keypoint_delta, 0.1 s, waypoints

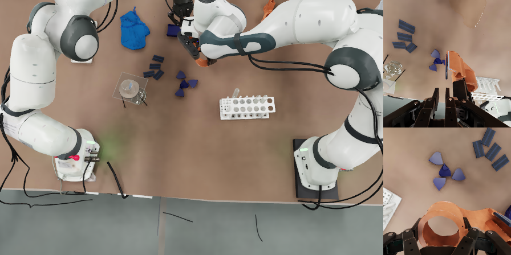R 50 1005 575, 1 100 -2, -57 2 82, 77. L -26 917 641, 10 81 -57, 98 3 22, 15. Camera 1154, -1 97 25, 100 1 0

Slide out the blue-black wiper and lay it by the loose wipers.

R500500500478501531523500468 L503523501497501499506501501
